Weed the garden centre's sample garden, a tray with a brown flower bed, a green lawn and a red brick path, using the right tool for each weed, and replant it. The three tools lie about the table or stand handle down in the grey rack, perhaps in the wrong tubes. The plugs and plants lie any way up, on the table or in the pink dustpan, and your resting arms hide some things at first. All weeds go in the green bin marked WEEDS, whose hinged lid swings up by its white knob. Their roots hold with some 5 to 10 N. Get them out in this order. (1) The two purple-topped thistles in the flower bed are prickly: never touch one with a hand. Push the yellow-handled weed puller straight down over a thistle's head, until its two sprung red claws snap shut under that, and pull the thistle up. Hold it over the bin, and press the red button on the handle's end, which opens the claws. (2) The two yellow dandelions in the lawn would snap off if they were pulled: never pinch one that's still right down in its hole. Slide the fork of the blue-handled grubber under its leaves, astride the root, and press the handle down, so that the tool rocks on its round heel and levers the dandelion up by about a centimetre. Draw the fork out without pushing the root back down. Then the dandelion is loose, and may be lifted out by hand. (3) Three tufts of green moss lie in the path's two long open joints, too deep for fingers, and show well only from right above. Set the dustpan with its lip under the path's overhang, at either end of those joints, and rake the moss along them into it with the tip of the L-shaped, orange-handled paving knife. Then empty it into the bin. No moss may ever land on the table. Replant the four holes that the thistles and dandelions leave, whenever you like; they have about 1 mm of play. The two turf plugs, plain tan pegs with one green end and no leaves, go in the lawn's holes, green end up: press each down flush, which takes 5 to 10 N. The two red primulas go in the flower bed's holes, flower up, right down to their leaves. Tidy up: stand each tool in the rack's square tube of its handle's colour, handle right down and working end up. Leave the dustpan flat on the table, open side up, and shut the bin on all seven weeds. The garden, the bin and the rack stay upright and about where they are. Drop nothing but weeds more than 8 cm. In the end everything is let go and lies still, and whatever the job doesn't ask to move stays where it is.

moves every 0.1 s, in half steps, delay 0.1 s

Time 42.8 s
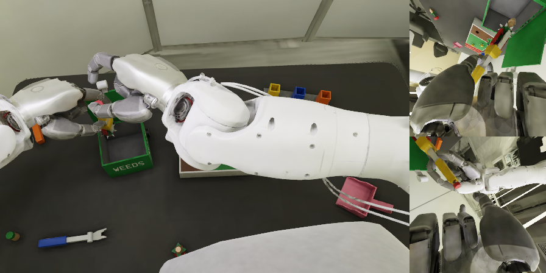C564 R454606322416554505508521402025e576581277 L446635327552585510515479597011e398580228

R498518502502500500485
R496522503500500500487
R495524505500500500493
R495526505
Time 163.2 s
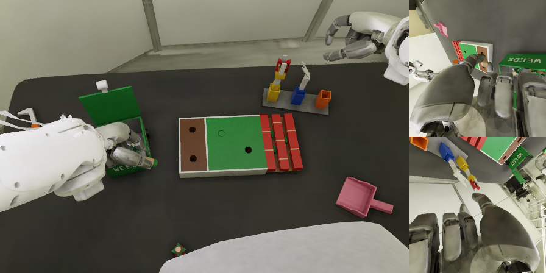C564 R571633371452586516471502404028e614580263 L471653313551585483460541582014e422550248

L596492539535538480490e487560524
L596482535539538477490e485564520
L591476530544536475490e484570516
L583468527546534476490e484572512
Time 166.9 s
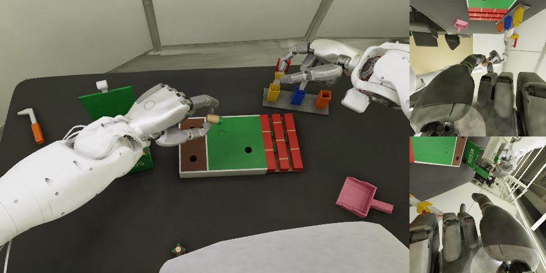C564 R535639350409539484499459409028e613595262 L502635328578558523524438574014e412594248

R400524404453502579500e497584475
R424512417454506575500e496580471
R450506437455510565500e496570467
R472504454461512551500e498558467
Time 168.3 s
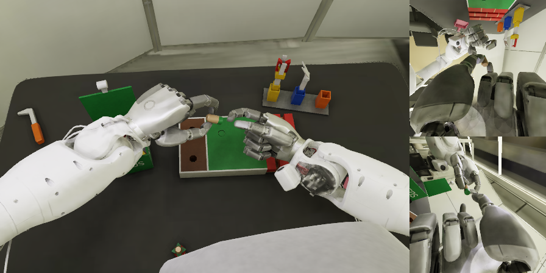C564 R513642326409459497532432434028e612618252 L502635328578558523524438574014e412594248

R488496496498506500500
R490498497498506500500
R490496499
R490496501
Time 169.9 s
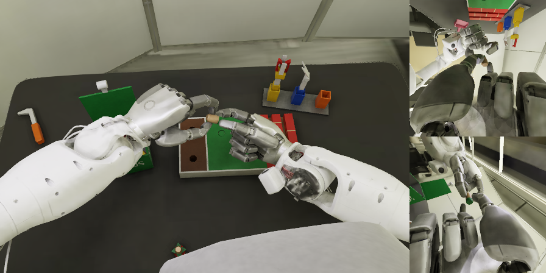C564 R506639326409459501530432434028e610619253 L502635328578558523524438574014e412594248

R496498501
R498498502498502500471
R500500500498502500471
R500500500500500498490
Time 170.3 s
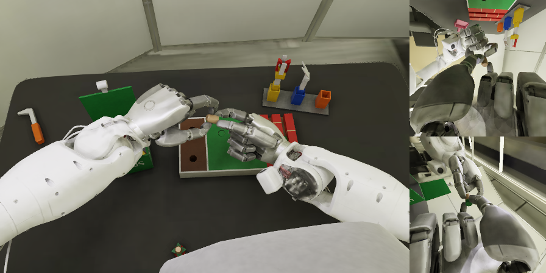C564 R505639326409459502530431434013e609619254 L502635328578558523525438574013e412594248

R500500500500500498490
R500502500500500500490
hold
hold
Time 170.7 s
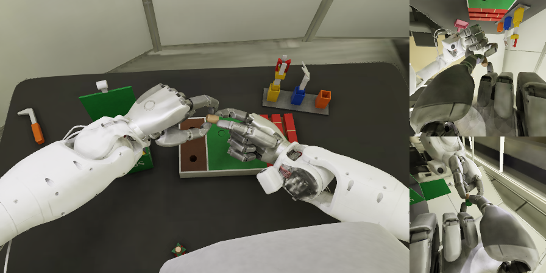C564 R505638326409459502530431434013e610619254 L502635328578558523524438574013e412594248

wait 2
L500500500500500500522
L500500500500500500522
L500500500500500500516
hold
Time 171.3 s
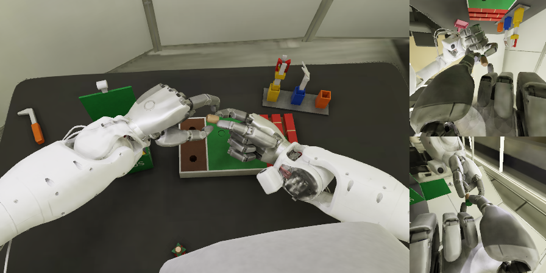C564 R505639326409459502530431434013e610619254 L502635328578558523524438574030e411594247

hold
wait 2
L481486493
L463470489
L469450494
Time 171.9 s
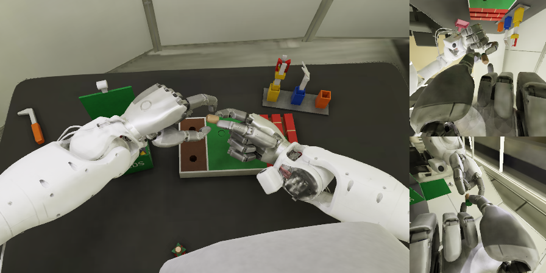C564 R505639326409459502530431434013e610619254 L498632326578558523524438575030e410592246

L484436496
L492442499
L498456500
L500476500
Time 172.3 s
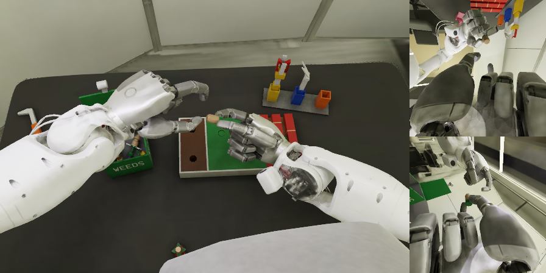C564 R505639326409459502529431434013e610619254 L496620326578558522525438574030e406589242

L498494502
hold
hold
R496504503503496494490e497494508
R482516512513488479490e484478526
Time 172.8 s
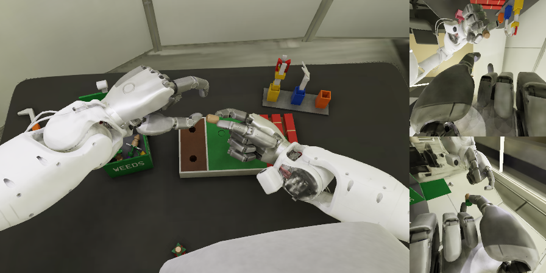C564 R505640326408461501529431434013e608617256 L496619326578558523524438574030e406588242

R473530525524478459490e469458548
R480540542532470442490e458440559
R500538563537470430490e452424562
R529528585540476423490e450412556
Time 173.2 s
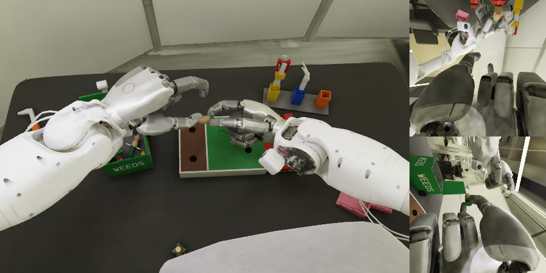C564 R503649335403505477515438423013e601606265 L496619326578558523524438574030e406588242

R552506594538484424490e456412543
R559488586530492437490e464426530
R541482556519496462490e478454515
R516492520508498487490e491484505
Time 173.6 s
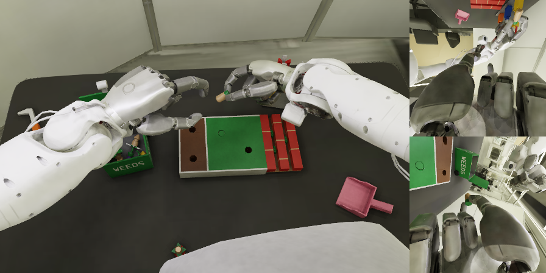C564 R514648353418552477496454411013e594592272 L496619326578558523524438574030e406588241

hold
hold
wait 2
R493508491501498492490e498494502
R480530471505490474490e491480505
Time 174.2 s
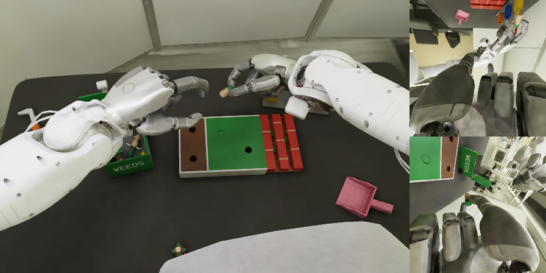C564 R514649352420555476496455411013e593589273 L496619326578558523524438574030e406588241

R474552450514482453490e481462510
R484568435524476439490e475444509
R509574433531474429490e471434506
R538568438533476430490e469432502
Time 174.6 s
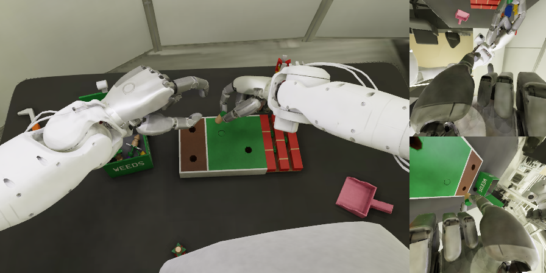C564 R512663339456587478495473404013e588579274 L496619326578558523524438574030e406588241

R561550451535478436490e472432498
R571532465533482446490e474438495
R566518476527488461490e481452493
R542506487515492478490e489470494
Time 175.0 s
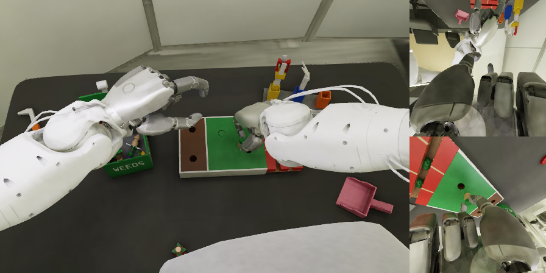C564 R527671331497600497502497400013e583568274 L496619326578558523524438574030e406588241

R514500498505496493490e496488497
hold
hold
hold
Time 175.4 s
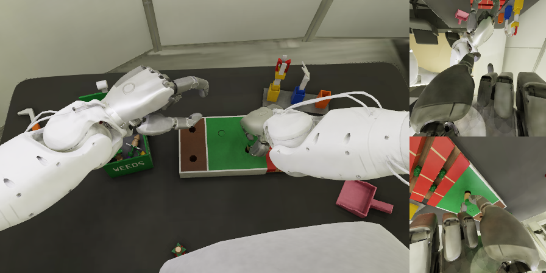C564 R528671331500600500504500400013e583565274 L496619326578558523524438574030e406588241

hold
R500502500502500502490
R500506500503500504490
R500506500
R498506500502500502490e486496500
R498506500501500504490e484494502
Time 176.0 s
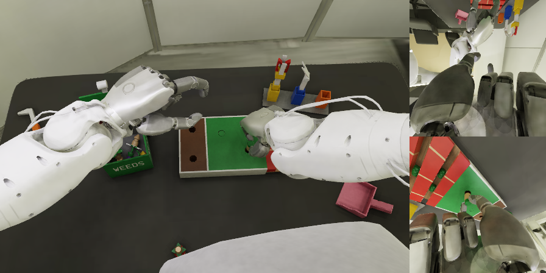C564 R528672331497600502504502400013e582566274 L496619326578558523524438574030e406588241

R498504500
R500506500
R498506500
R500506500
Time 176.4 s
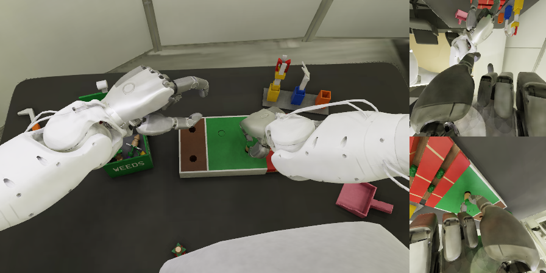C564 R528673331497600502504502400013e580565274 L496619326578558523524438574030e406588241

R500506500
R500506500e486496500
R500504500e484494500
R500504500
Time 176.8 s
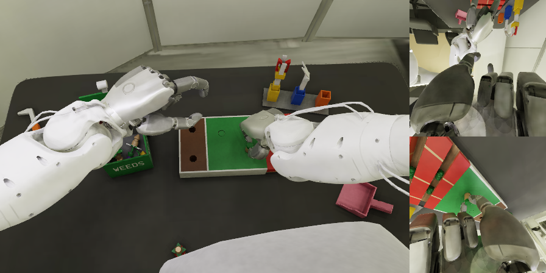C564 R528675331497600502504502400013e579566274 L496619326578558523524438574030e406588241

R500504500
R500506500
R500508500
R500506500
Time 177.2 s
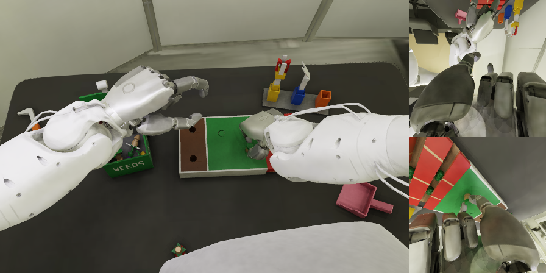C564 R528676331497600502504502400013e578566275 L496619326578558523524438574030e406588241

R500504500
R500506500
R500506500
R500500500
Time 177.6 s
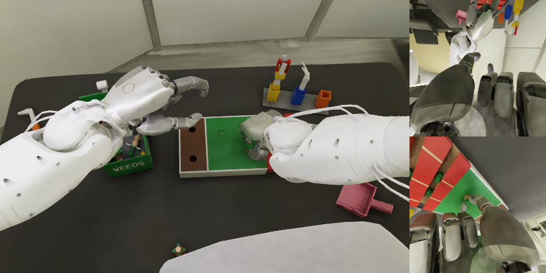C564 R528676331497600502504502400013e578567275 L496619326578558523524438574030e406588241

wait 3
R500502500500500500514
R500502500500500500514
R500500500500500500511
hold
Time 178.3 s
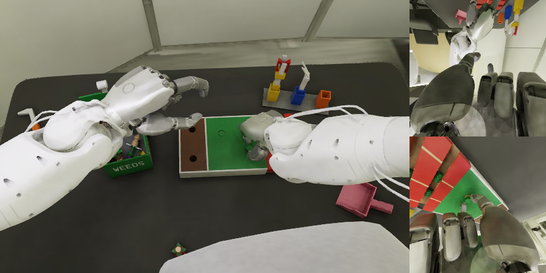C564 R528677331497600502504502400022e578567275 L496619326578558523524438574030e406588241

hold
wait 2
R500482500
R500464500500500502500
R500476502496500512486
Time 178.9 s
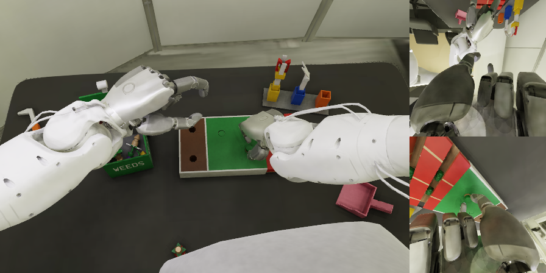C564 R528673331496600502504502400022e580566274 L496619326578558523524438574030e406588241

R500498502493500519486
R500506502495502520487
R500504502496502516493
R500502502497500508500
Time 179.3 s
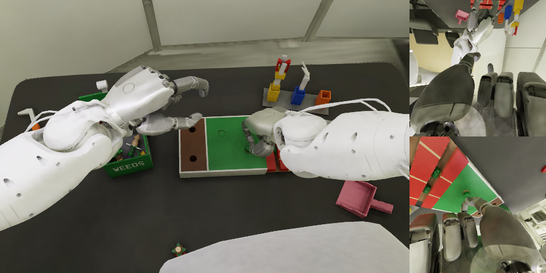C564 R528673331483599498504499400000e584566274 L496619326578558523524438574030e406588241

hold
hold
hold
R500508498
R500514498
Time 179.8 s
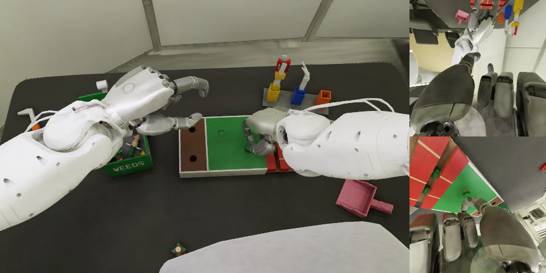C564 R528674331482598498504498400000e585568274 L496619326578558523524438574030e406588241

R500516500
R500518500
R500518500
R500516500
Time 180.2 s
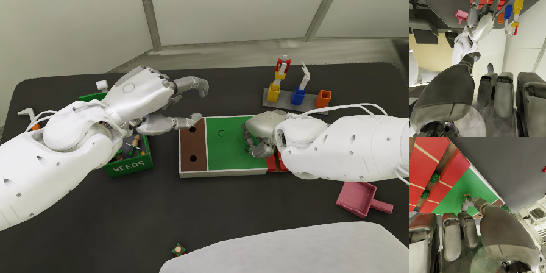C564 R528677331482598498504498400000e584570274 L496619326578558523524438574030e406588241

R500512498
R500506500
R500504500
hold
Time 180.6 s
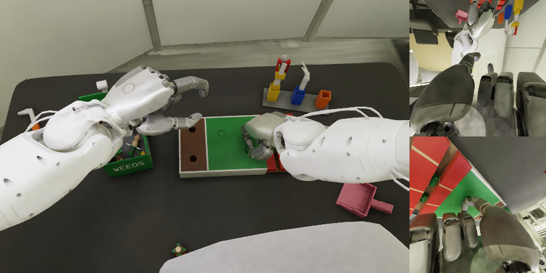C564 R528679331482598498504498400000e584571275 L496619326578558523524438574030e406588241

R500504500
R500504500
R500504500
R500504500
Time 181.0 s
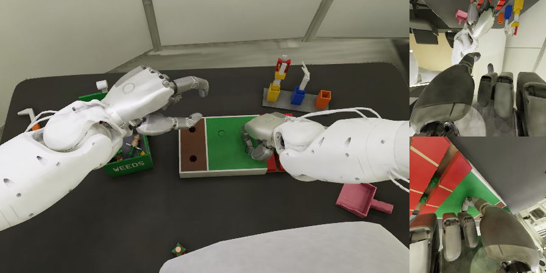C564 R528679331482598498504498400000e584572275 L496619326578558523524438574030e406588241

R500504500
hold
R500504498
R500504498
R500500500
hold
R500500498
R500498498
hold
